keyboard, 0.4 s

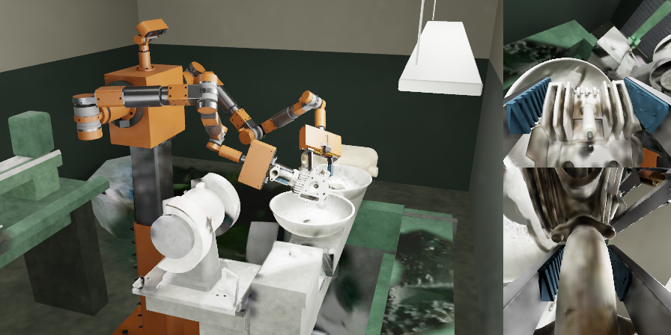R 126 663 1727, 92 31 -22, 33 -94 5, 40. L 250 650 1756, -5 66 -75, -89 -37 -27, 74. Camera 880, 0 34 94, 100 0 0

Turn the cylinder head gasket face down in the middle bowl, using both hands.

R> a8 f20 w1 i20 e9 j3 x40 L> a5 f21 s22 i7 e4 l1 x41
